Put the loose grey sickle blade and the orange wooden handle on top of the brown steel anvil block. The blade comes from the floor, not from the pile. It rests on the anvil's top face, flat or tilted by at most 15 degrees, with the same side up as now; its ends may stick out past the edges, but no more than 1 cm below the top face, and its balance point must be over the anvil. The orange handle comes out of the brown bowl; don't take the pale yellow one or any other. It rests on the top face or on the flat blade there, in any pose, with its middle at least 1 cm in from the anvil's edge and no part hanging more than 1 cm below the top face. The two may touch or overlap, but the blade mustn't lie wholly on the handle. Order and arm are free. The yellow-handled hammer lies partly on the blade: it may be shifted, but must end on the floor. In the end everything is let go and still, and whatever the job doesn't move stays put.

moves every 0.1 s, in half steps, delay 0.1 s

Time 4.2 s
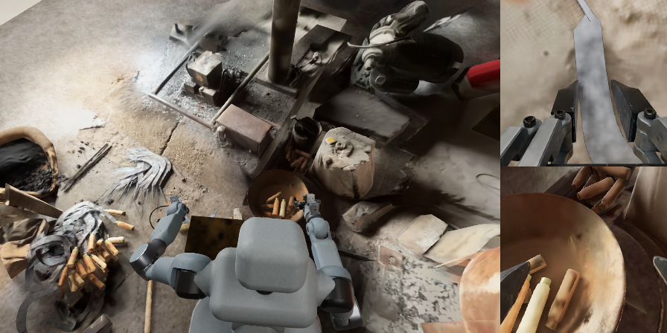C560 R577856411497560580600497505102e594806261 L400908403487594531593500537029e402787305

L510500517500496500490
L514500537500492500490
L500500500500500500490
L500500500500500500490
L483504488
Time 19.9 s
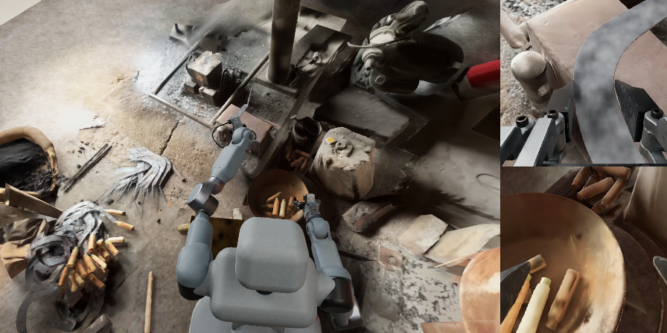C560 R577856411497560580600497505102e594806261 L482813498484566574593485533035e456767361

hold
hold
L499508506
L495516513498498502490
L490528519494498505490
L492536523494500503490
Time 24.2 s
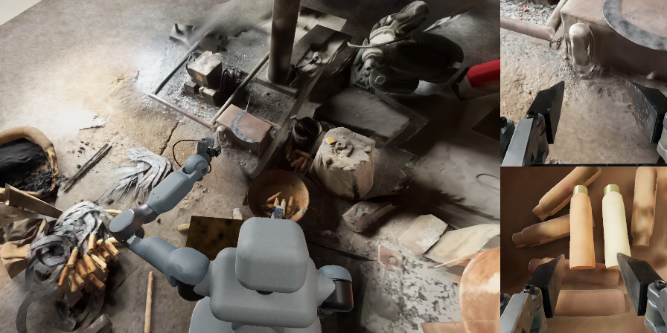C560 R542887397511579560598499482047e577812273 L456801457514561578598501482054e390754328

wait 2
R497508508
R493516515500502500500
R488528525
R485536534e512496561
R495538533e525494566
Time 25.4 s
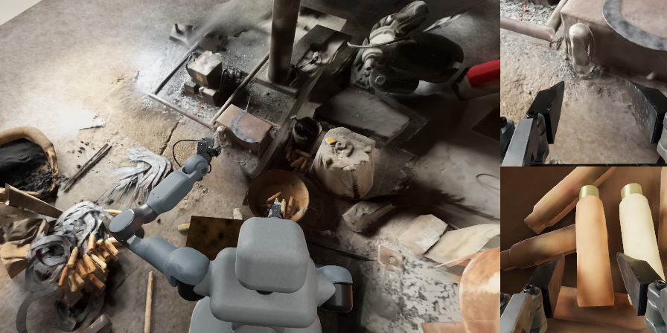C560 R541899407511579560598500481047e578811288 L456801458514561578598501482054e390754328

R505510512
R501508506
R500506500
R500504498e505498510
R500504498e507498507
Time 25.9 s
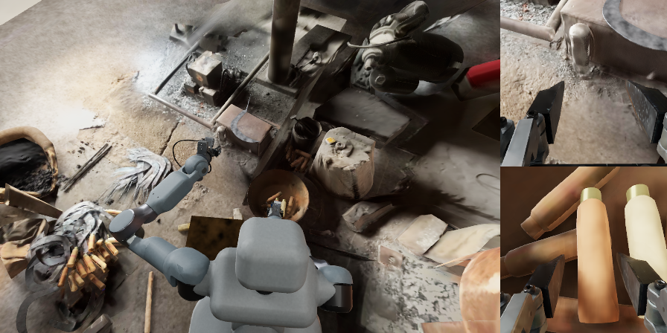C560 R541900409512579561598499481047e580810292 L456801458514561578598501482054e390754328

hold
hold
hold
hold
hold
R500500498500502500460
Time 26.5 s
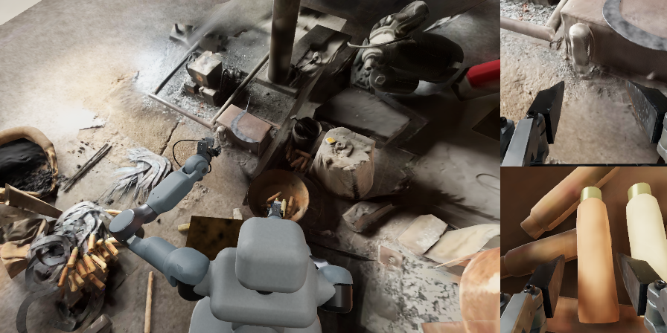C560 R541900409512579561598499482047e581809293 L456801458514561578598501482054e390754328

R500502498498502500460
R496500500500500500464
R496498500500500500472
R498500500500500500472
R498500500500500500472
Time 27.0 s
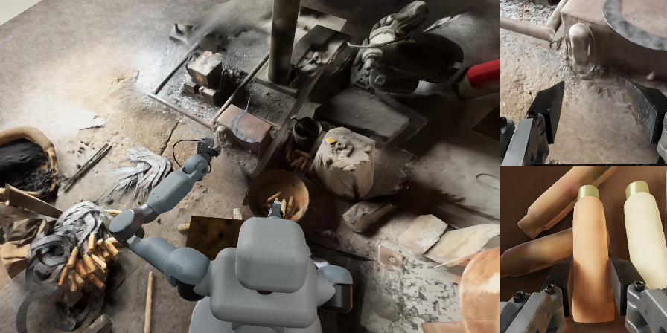C560 R542901409513579560598499481028e581809292 L456801458514561578598501482054e390754328

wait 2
R498488498
R500478498
R500456496
R503438494
R497406494504496502490e553490491
R495384494506490503490e569484491
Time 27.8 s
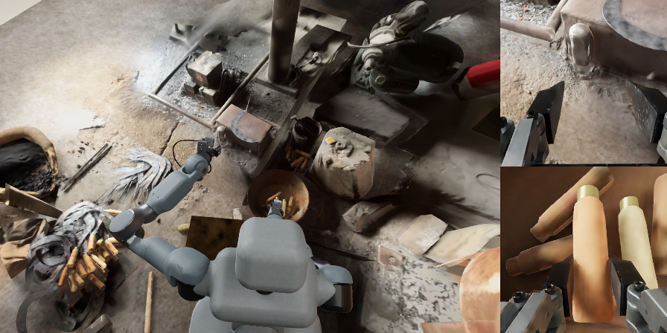C560 R541889406512579559598499481028e585809291 L456801458514561578598501482054e390754328

R491370513510484501490
R482366526512484503490
R477376552510484501490
R477386575510486501490e531470575
R474390587512488501490e529462592
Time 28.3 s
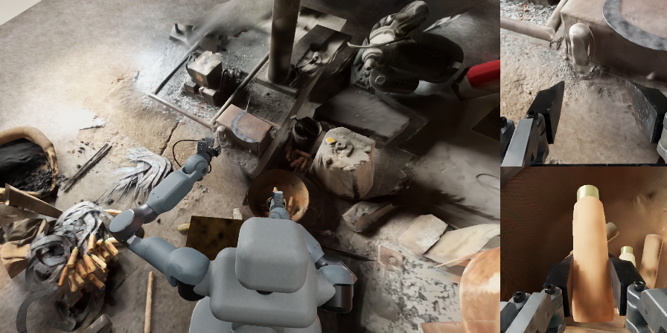C560 R536860414502576565600502496028e595804296 L456801458514561578598501482054e390754328

R477394591512486499490
R472398587510484501490
R474400587510486501490
R476402589508488499490e513444591
R471404591508486501490e515432597
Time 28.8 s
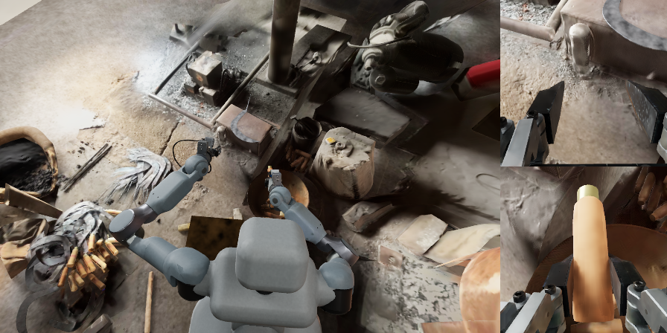C560 R528836434492571570600502509028e597794316 L456801458514561578598501482054e390754328

R476408603512486499490
R474422603510486499490
R470436607510486499490e488424586
R471444613510486499490e486412588
R473458617508486497490
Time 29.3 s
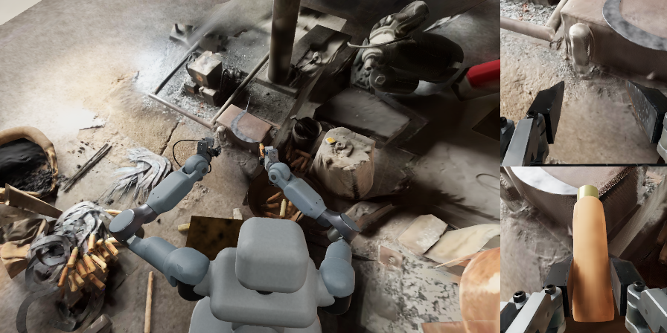C560 R520819457482565573597502522028e595780336 L456801458514561578598501482054e390754328

R471468619508488497490
R480482606508492497490
R487492592506492497490e451430553
R496500563e468440539
R508496543504500496490
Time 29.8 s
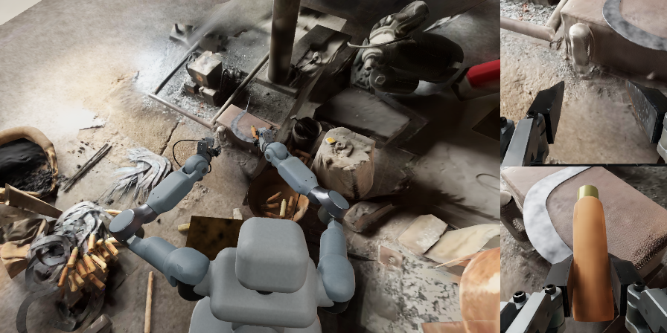C560 R511814483473561574594500534028e584763352 L456801458514561578598501482054e390754328

R504498522
R503498508
R502496504
R502494504
R502494504
R502494502
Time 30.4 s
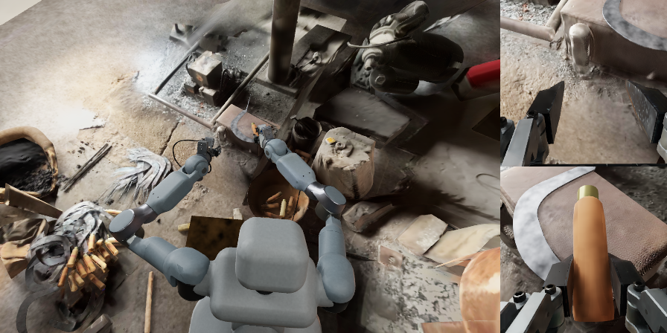C560 R511814486474561575594499534028e581759354 L456801458514561578598501482054e390754328

hold
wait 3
R501506508
R502512516
R502522520
R502530524
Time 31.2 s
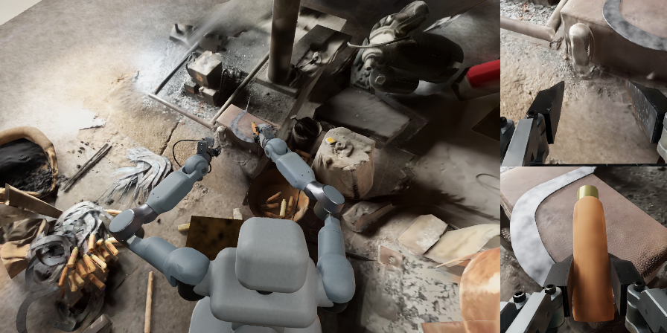C560 R511815488473561575594499534028e580759355 L456801458514561578598501482054e390754328

R506532518e475486510
R507530509e485488508
R507522505
R500518502
R498512500
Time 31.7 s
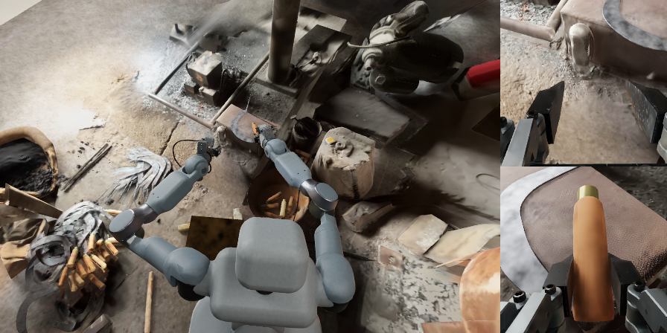C560 R512821491474560575594499534028e574757357 L456801458514561578598501482054e390754328

R500512498
R500510496
R498508496
R498506498
R496504498
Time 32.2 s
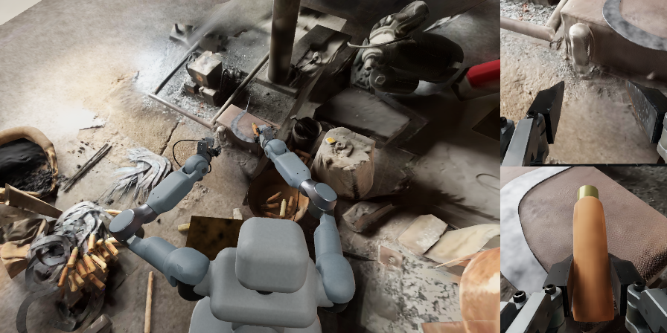C560 R512822492474561575594499533028e574757357 L456801458514561578598501482054e390754328

R496504496
R498504498
hold
hold
hold
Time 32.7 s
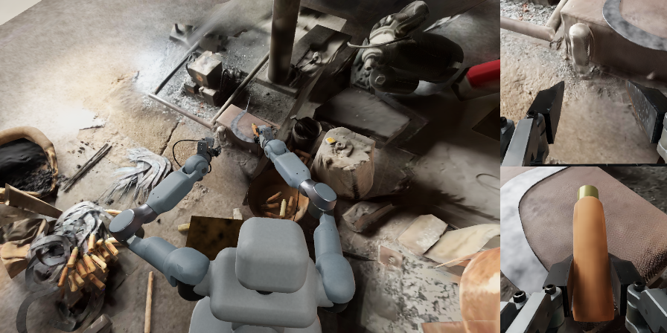C560 R512822491474561575594499534028e573757357 L456801458514561578598501482054e390754328

hold
R500500498500500500522
R500500500500500500522
R500500500500500500519
R502500500500500500507
hold
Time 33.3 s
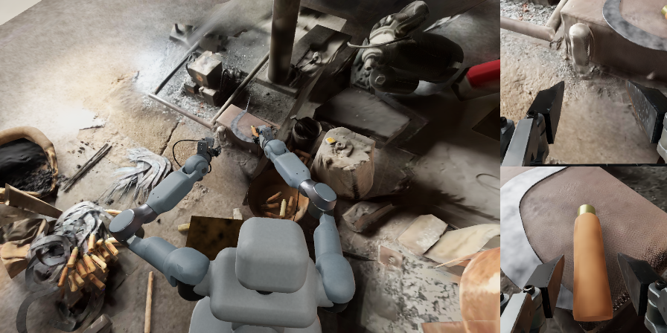C560 R512823491474561575594499534048e573757356 L456801458514561578598501482054e390754328

hold
hold
hold
R501492494
R505486489
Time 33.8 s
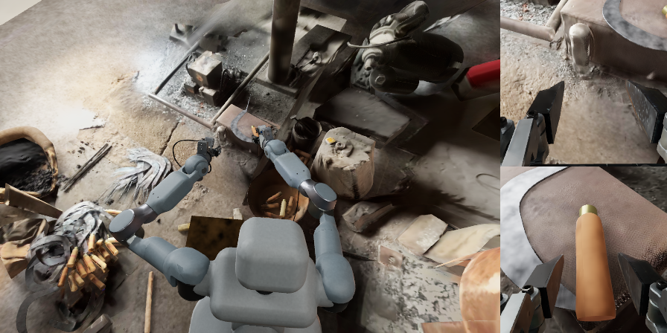C560 R512822491474561575594499534049e575757356 L456801458514561578598501482054e390754328

R508470475
R508456463
R507442447
R504436435e587484482
R504432421e590478477
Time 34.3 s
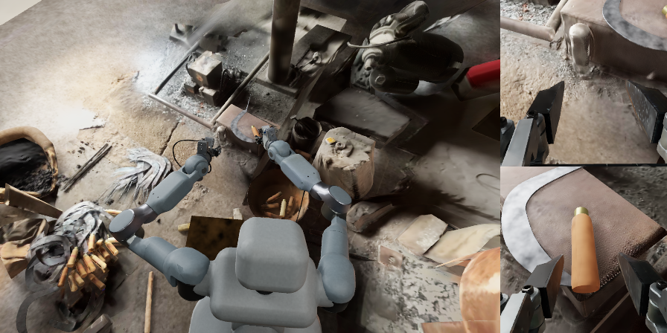C560 R517812481475561575595500532049e591757352 L456801458514561578598501482054e390754328

R508426413
R504434421
R499442432
R499466452e541466490
R499478470e530458499
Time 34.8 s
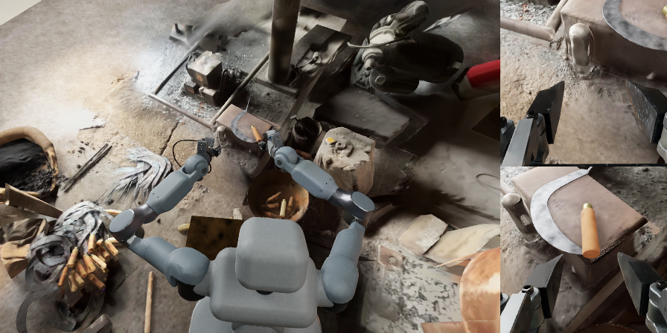C560 R520799463473561575594501533049e607753347 L456801458514561578598501482054e390754328

R503486490
R500492498
hold
hold
hold
